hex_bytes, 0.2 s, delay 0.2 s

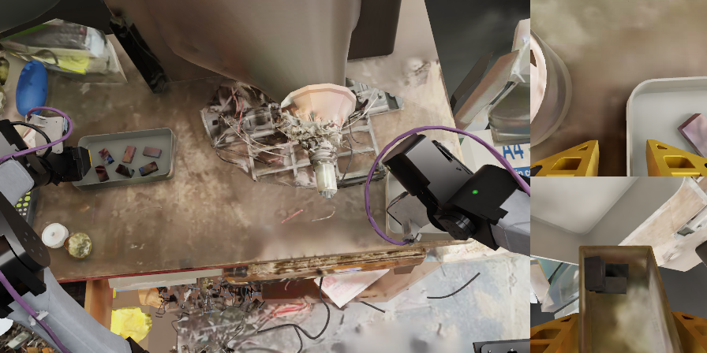R 179 737 317, 19 76 62, -69 -35 63, 51. L -525 844 438, 2 80 59, 100 -1 -1, 26. Camera 869, -14 91 40, 99 15 0

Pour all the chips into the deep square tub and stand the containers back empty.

82B84079D7C667C69BE11805802800803812804FFF
